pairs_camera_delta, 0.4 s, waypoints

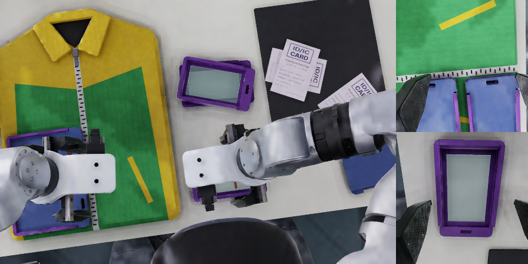R 48 57 955, -24 18 95, -15 -98 15, 79. L -151 70 914, 35 13 93, 5 99 -16, 79. Camera 987, 0 -15 -99

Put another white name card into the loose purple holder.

R: position x=+40 y=-64 z=-3 rotation rx=+2.7 ry=+3.5 rz=-25.7 grip=-5 | L: grip=+1
